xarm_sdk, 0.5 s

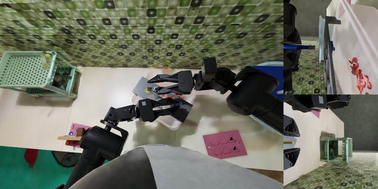R 301 45 177, 0 97 -25, 100 0 0, 23. L 223 -67 164, 26 -93 -26, 96 27 0, 9. Camera 144 44 607, 26 8 -96, 6 -100 -6
right.set_servo_cartesian([300.7, 44.5, 176.6, 179.6, -75.6, 90.7])
right.set_gripper_position(209)
left.set_servo_cartesian([223.1, -67.3, 163.7, 179.8, 75.0, 105.2])
left.set_gripper_position(79)

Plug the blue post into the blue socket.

right.set_servo_cartesian([300.9, 44.3, 176.7, 179.6, -75.6, 90.6])
right.set_gripper_position(213)
left.set_servo_cartesian([223.0, -67.3, 153.6, 180.5, 75.1, 105.9])
left.set_gripper_position(0)
